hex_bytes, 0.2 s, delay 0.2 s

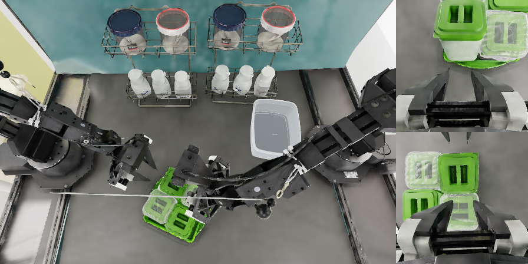R -19 577 129, -51 83 22, 40 1 92, 29. L -146 616 180, 56 80 -22, -39 3 -92, 33. Camera 701, -1 89 45, 100 1 0

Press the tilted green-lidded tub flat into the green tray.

80D7F77F88078028028A17FF8058028008008007DA
